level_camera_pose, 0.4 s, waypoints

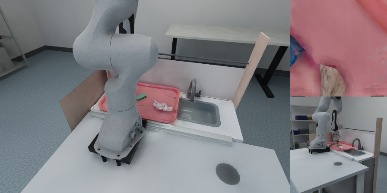R -122 507 787, 25 96 12, -42 0 91, 54. Camera 541, 0 60 80, 100 0 0
R469627447525596512458500591054

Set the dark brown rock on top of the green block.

R473616428547588492499509600063
